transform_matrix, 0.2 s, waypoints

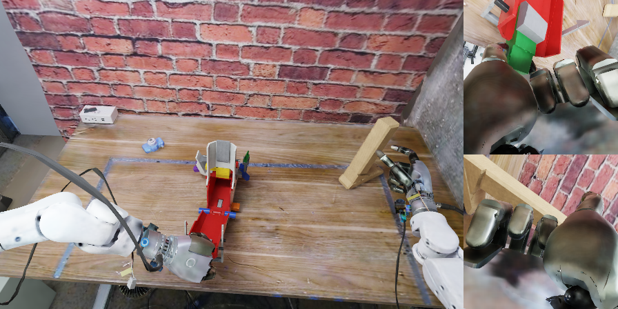R 651 -426 246, 80 60 3, -58 75 31, 70, tips -9 -121 249, -6 -204 250, 12 -136 156, 36 -137 150, 50 -146 133. L 339 77 145, 52 -5 -85, -11 -99 -1, 33, tips -42 149 229, -41 195 227, -16 150 130, 6 152 125, 21 163 111. Camera 35 -25 880, 68 4 -74, 7 -100 0
right matrix: -0.166 -0.577 0.800 0.651 0.267 0.754 0.600 -0.426 -0.949 0.313 0.029 0.246; gripper: 0.070; thumb: -0.009 -0.121 0.249; index: -0.006 -0.204 0.250; middle: 0.012 -0.136 0.156; ring: 0.036 -0.137 0.150; little: 0.050 -0.146 0.133
left matrix: 0.848 -0.107 0.519 0.339 -0.094 -0.994 -0.051 0.077 0.521 -0.005 -0.854 0.145; gripper: 0.033; thumb: -0.042 0.149 0.229; index: -0.041 0.195 0.227; middle: -0.016 0.150 0.130; ring: 0.006 0.152 0.125; little: 0.021 0.163 0.111

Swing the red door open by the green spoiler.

right matrix: -0.126 -0.538 0.833 0.670 0.218 0.804 0.553 -0.457 -0.968 0.251 0.016 0.250; gripper: 0.072
left matrix: 0.854 -0.104 0.510 0.332 -0.091 -0.995 -0.050 0.079 0.512 -0.004 -0.859 0.133; gripper: 0.028
